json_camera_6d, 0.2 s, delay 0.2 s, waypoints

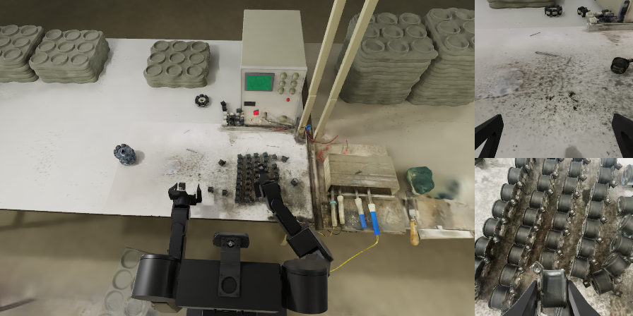R 110 124 1290, -14 -5 99, 96 -25 13, 25. L -231 130 1297, 3 -64 77, 100 4 -1, 99. Camera 1268, -1 -52 -86
{"right": {"position": [0.110, 0.124, 1.290], "rotation": [-0.239, -0.967, -0.085, 0.960, -0.249, 0.127], "gripper": 0.025}, "left": {"position": [-0.231, 0.130, 1.297], "rotation": [0.020, -0.765, -0.644, 0.999, 0.036, -0.012], "gripper": 0.099}}

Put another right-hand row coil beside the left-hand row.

{"right": {"position": [-0.011, 0.086, 1.317], "rotation": [-0.312, -0.946, -0.089, 0.929, -0.324, 0.178], "gripper": 0.012}, "left": {"position": [-0.231, 0.130, 1.297], "rotation": [0.020, -0.765, -0.644, 0.999, 0.036, -0.012], "gripper": 0.099}}
